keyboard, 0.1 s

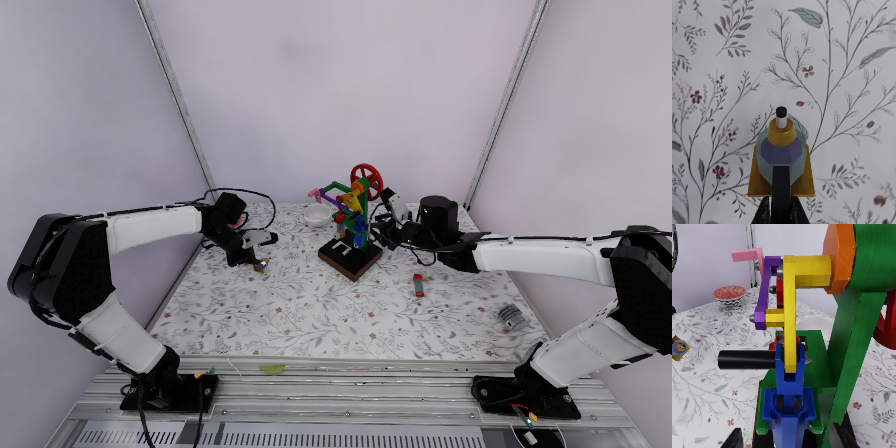R 97 427 520, -71 25 66, 68 -1 73, 46. L -273 561 511, 20 94 27, 38 18 -91, 10. Camera 666, -1 64 77, 100 2 0

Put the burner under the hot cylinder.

L> d8 w2 i1 l2 x10
